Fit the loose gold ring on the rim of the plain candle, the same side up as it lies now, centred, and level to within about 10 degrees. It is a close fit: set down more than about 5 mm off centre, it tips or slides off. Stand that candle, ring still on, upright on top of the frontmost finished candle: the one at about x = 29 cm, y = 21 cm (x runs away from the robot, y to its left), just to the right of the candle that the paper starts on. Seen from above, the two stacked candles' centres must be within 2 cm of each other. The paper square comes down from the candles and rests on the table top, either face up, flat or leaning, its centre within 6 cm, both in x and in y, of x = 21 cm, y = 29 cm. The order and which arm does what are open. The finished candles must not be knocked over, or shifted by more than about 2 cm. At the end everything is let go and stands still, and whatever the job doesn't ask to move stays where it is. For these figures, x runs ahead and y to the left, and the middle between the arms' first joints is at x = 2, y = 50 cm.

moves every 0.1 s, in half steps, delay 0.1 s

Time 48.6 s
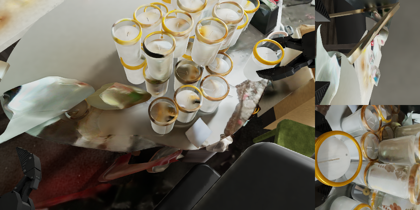C567 R577647350425565514519500598076e643545282 L408629276444527579582501558108e488658176

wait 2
R498460495
R497422490
R493404489
R488404487
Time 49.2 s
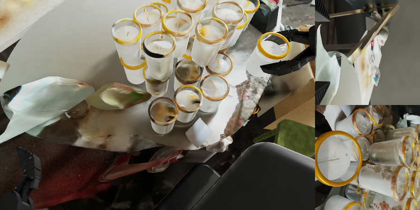C567 R576636349424564514519501598076e640539277 L408629276444527579582501558108e488658176

R482440485
R479480486
R478498484
R478494486
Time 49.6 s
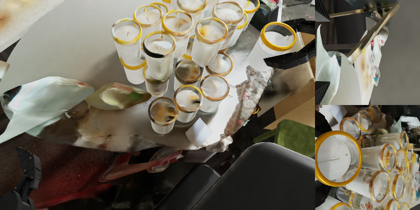C567 R572626346425564514519500598076e635531270 L408629276444527579582501558108e488658176

R478494486
R478494486
R479496486
R479500486
